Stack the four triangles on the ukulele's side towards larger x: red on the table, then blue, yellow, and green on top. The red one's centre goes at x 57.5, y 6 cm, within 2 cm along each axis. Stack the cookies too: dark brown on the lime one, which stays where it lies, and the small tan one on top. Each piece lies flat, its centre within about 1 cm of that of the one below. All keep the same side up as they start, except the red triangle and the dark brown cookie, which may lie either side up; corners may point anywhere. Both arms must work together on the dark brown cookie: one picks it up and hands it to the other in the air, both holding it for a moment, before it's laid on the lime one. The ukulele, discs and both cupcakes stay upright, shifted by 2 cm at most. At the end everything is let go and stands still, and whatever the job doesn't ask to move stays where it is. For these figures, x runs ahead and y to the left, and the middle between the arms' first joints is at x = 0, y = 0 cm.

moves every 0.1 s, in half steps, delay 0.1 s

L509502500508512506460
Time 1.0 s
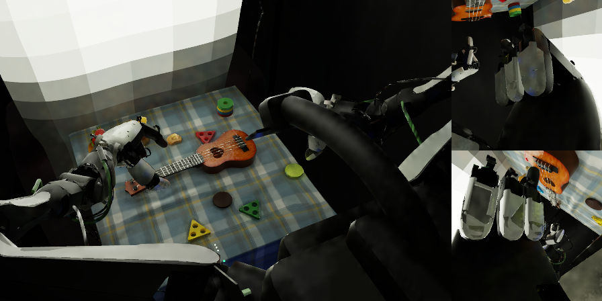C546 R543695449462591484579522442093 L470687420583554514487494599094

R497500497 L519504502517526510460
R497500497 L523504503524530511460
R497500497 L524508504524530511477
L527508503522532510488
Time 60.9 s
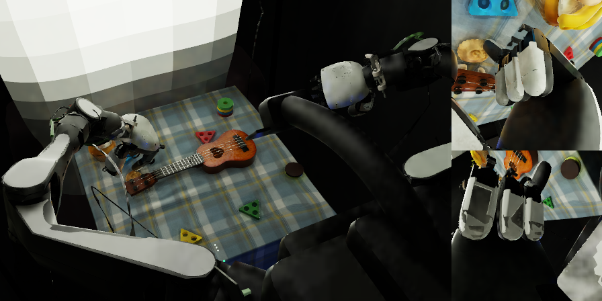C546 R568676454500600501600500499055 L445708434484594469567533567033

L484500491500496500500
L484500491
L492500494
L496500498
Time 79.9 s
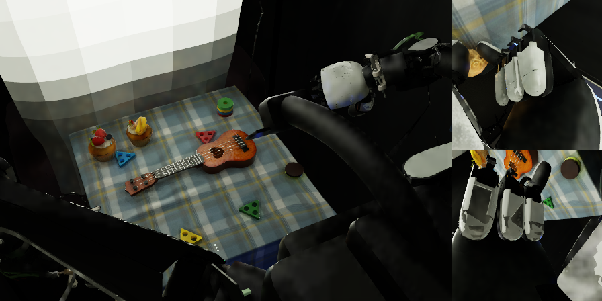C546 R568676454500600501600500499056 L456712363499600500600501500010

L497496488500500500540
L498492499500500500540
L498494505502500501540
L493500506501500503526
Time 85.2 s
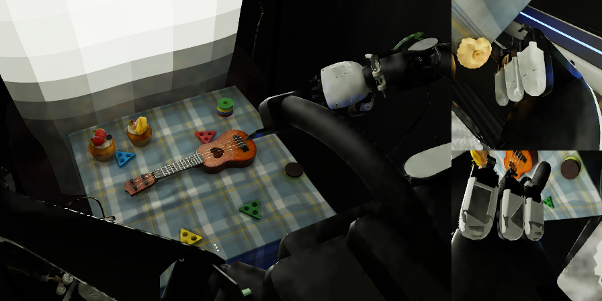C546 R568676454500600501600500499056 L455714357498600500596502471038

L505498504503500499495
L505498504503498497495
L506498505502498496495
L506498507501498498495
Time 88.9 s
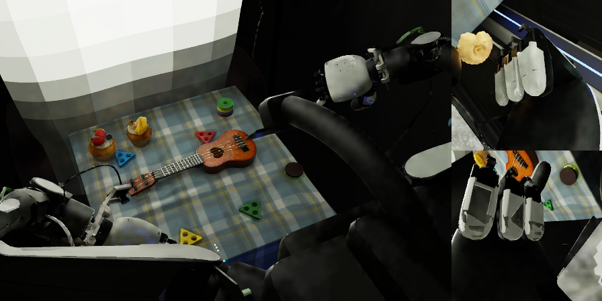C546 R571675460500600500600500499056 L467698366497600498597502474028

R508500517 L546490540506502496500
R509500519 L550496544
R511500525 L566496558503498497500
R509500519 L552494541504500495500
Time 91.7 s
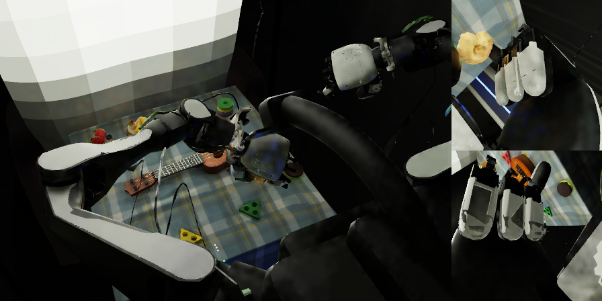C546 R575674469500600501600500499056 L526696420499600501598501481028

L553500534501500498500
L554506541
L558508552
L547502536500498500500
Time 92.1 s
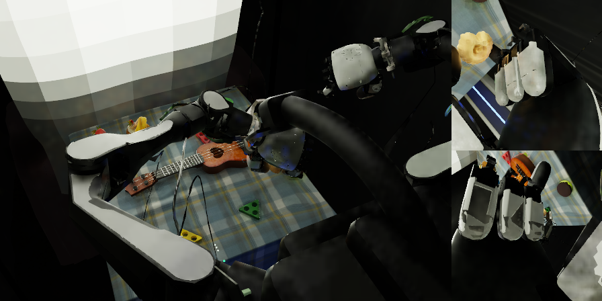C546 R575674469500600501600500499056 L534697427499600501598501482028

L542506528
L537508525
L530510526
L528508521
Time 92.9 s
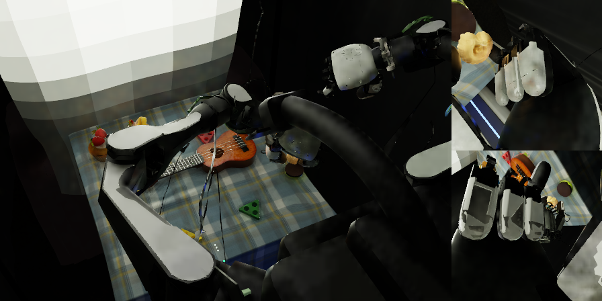C546 R575674469500600501600500499056 L544700436498600501599502483028

L515504511
L515504511
L510502507
L506500501
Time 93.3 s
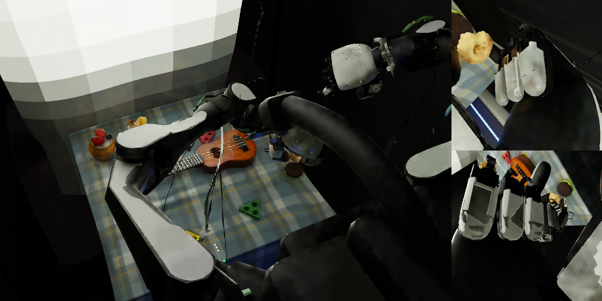C546 R575674469500600501600500499056 L546701438498600501599502484028

hold
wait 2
L498510499
L497518497
L496522494
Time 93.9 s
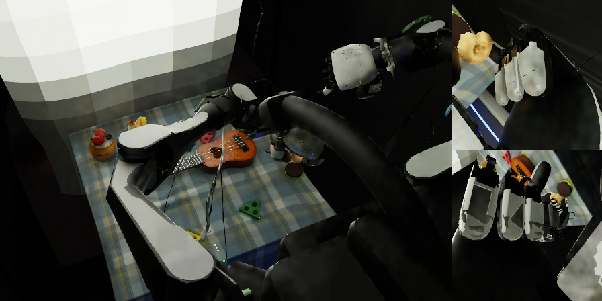C546 R575674469500600501600500499056 L547701438499600501599501483028

L497514497
L498512499
L499512502
L499514502
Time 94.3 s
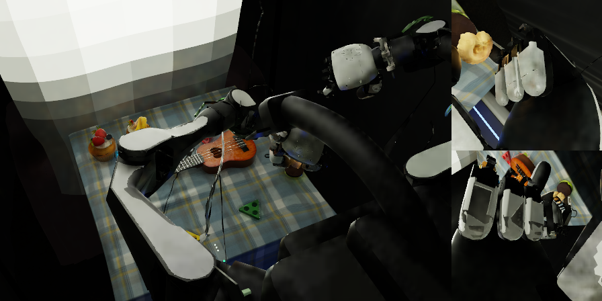C546 R575674469500600501600500499056 L546704437499600501598501483028

L500514500
L502510501
L502506501
hold
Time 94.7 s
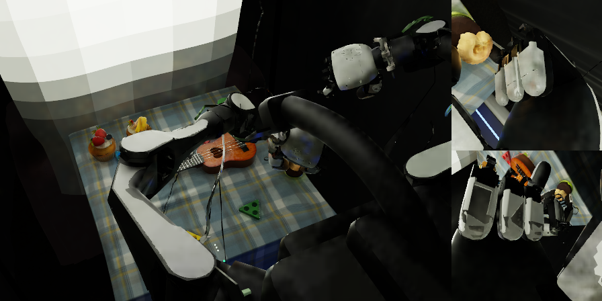C546 R575674469500600501600500499056 L546707437499600501599502483028

hold
hold
L502500501501498498527
L502500501500498500527
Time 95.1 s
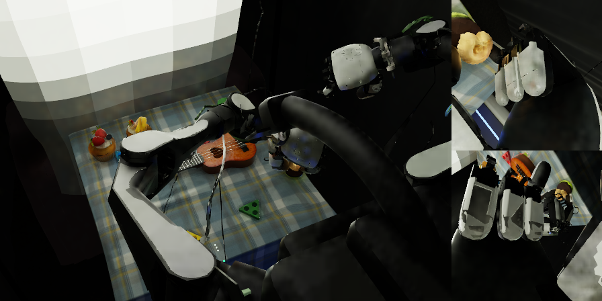C546 R575674469500600501600500499056 L546707437499600501599501483029

L499500502500498500519
L500500500500500500511
L498500499500500500508
L498500499500500500506
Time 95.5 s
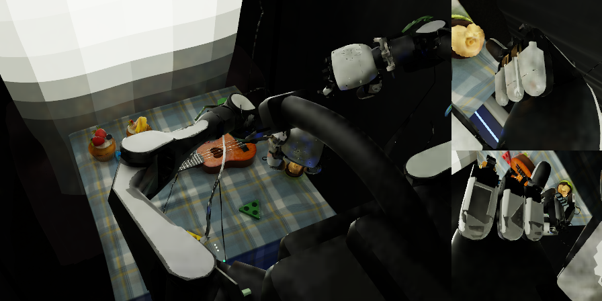C546 R575674469500600501600500499056 L546707437499600501599501484044

L500500500500500500505
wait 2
L498478499500500500508
L498456499500500500508
L475450511500488504495
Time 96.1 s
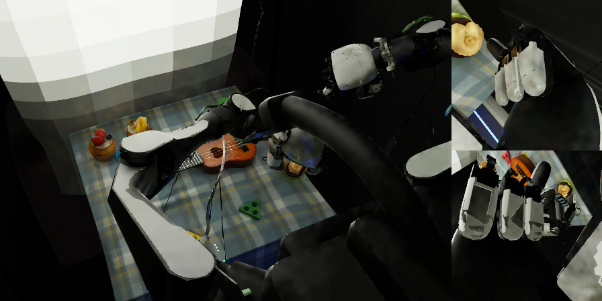C546 R575674469500600501600500499056 L547706437499600501599501484047

L447456527501476507495
L446472528501476507495
L436480531501474507495
L431484533500472509495
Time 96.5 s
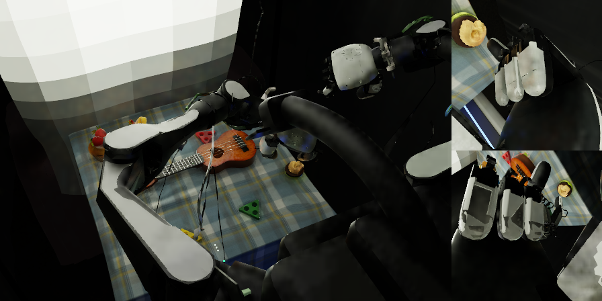C546 R575674469500600501600500499056 L540699440495600499600505497047

L446486524499478506495
L441486529499474506500
L434490530499470508500
L447492525501478507500
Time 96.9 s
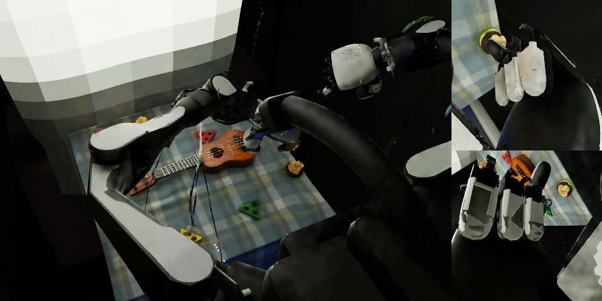C546 R575674469500600501600500499056 L529697444490599496599510514042

L441494529501476507500
L434496530499472508500
L445496526499476506500
L441496529499474506500
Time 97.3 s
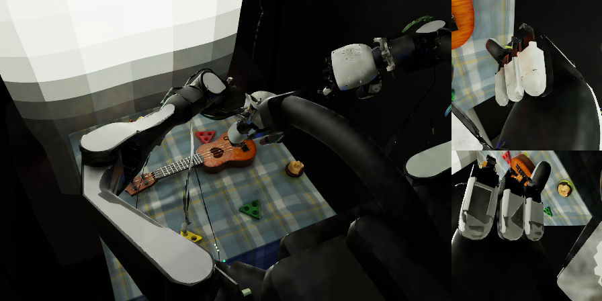C546 R575674469500600501600500499056 L519697449486599493594516529042

L433496532499470508500
L444498528500476509500
L440496530500476509500
L436496531499472508500
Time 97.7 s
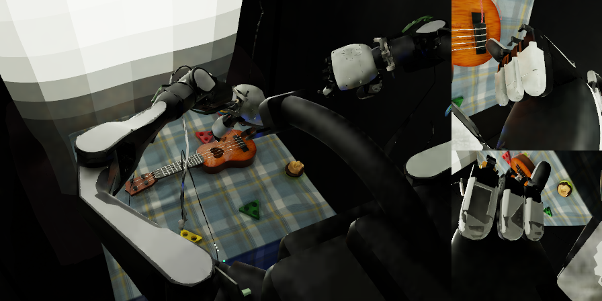C546 R575674469500600501600500499056 L508697454482598489587521544042

L447496527499476506500
L448498529501476507500
L447502527499476506500
L447502527499478506500
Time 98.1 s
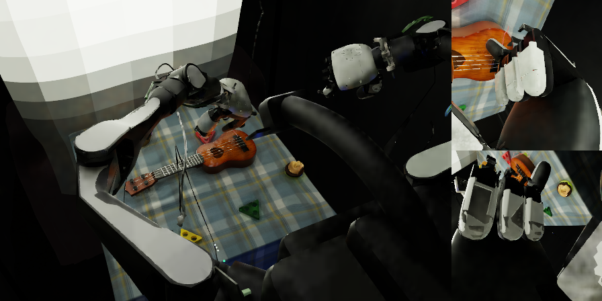C546 R575674469500600501600500499056 L497697458479597484577526558042

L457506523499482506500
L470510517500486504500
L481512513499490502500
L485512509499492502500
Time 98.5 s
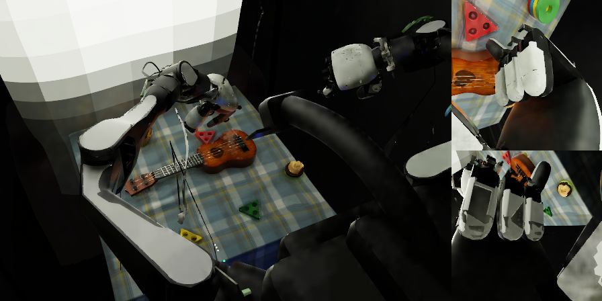C546 R575674469500600501600500499056 L489698462477596482569529566042

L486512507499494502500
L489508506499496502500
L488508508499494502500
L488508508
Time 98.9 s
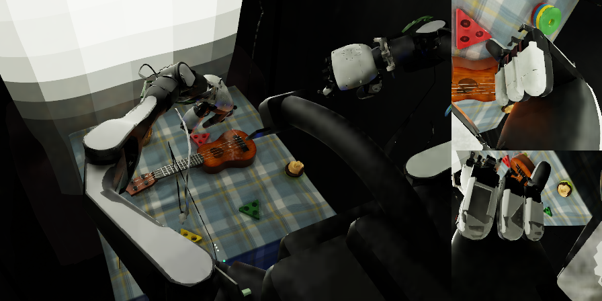C546 R575674469500600501600500499056 L486700463477595480566530569042

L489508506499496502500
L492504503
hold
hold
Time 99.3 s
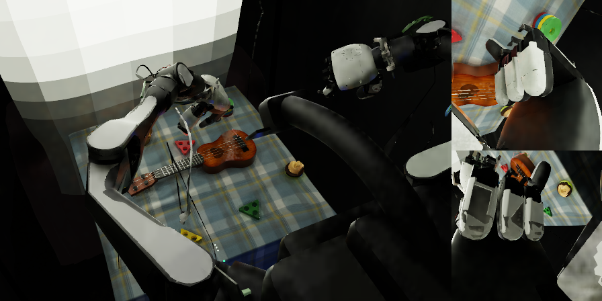C546 R575674469500600501600500499056 L484701464477595480564530570042

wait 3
L477500488508506508500
L460500476514512513500
L454500466512514512500
L460502476508506508500
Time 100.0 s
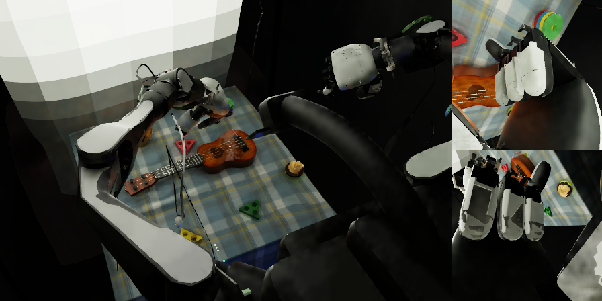C546 R575674469500600501600500499056 L482701462471595486567530568042

L464498482506504507500
L470498484508506508500
L475500482506508505500
L479502484505506504500
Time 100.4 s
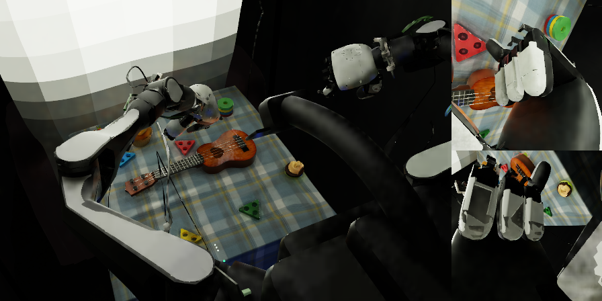C546 R575674469500600501600500499056 L476701459465594493568530566042

L478500486505502504500
L481498489505504504500
L483500488505504504500
L483500488505504504500
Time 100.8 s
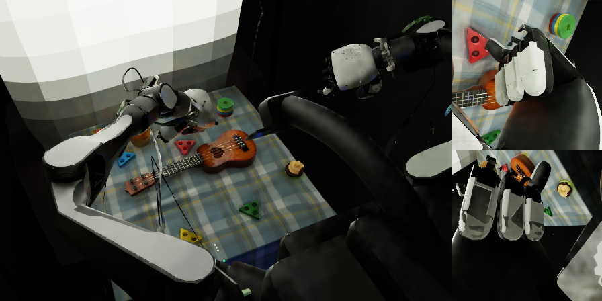C546 R575674469500600501600500499056 L473701457462593497570530565042

L487500490
L490500493
L495500498
hold
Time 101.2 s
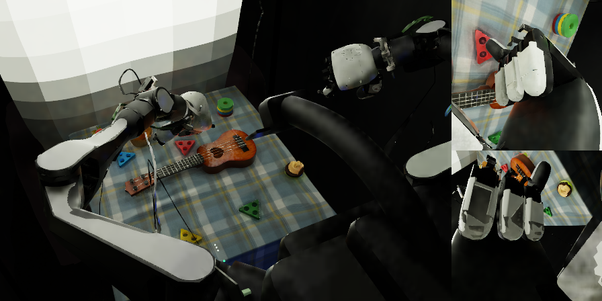C546 R575674469500600501600501499056 L471701456460592499570531564042

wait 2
L497512497
L495524496499500502500
L495526496
L499524497
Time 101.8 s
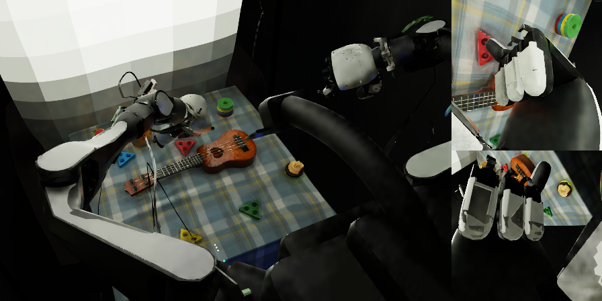C546 R575674469500600501600501499056 L470703456460592499570531564042

L502518501
L502518501
L502514501
L500512500
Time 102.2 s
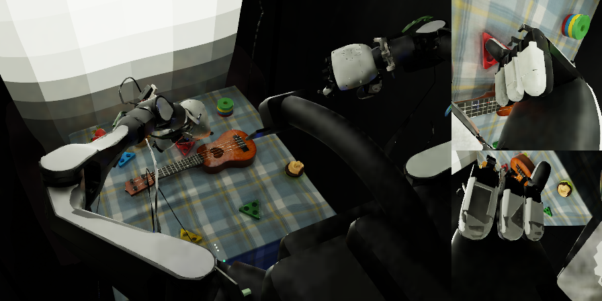C546 R575674469500600501600501499056 L470706456460592499570531565042

L490510498
L481510494
L466508493
L456508491
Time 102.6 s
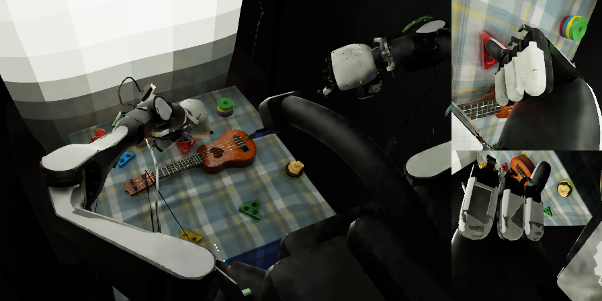C546 R575674469500600501600501499056 L470706457461592501571529564041

L443508490
L437508489
L435510489
L436510487
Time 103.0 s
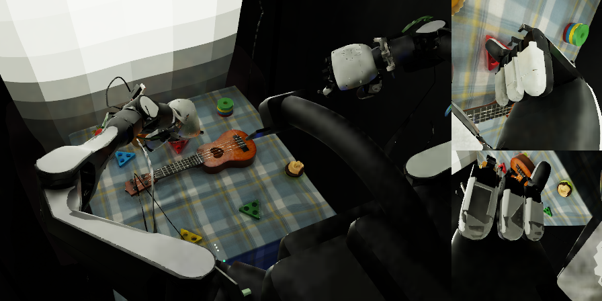C546 R575674469500600501600501499056 L463706456461592502571529564041

L457500488
L478492490
L494466495
L502442501
